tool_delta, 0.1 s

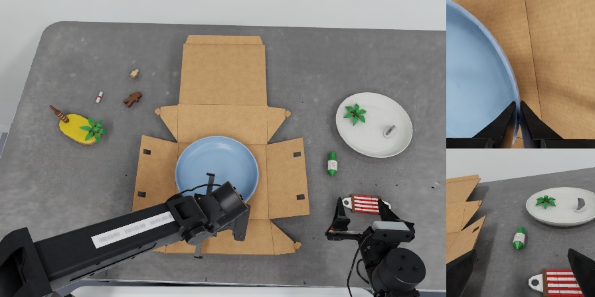R 294 742 239, -3 26 97, 99 14 -1, 88. L -32 791 237, 6 92 39, -18 40 -90, 4. Camera 848, 0 89 45, 100 0 0

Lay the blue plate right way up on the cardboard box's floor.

R500500500 L507494500503502501496
